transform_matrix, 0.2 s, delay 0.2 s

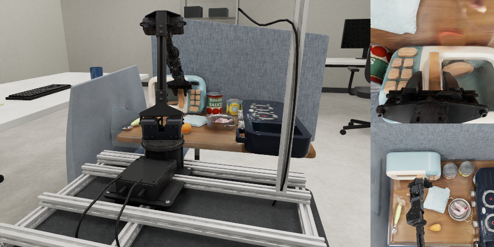R 446 103 94, 60 4 -80, -8 100 -1, 31. Camera -559 -235 293, 91 29 -30, 30 -95 -1
matrix: -0.796 -0.077 0.600 0.446 -0.065 0.997 0.042 0.103 -0.602 -0.006 -0.799 0.094; gripper: 0.031

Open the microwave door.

matrix: -0.800 -0.077 0.596 0.445 -0.066 0.997 0.040 0.104 -0.597 -0.007 -0.802 0.094; gripper: 0.016
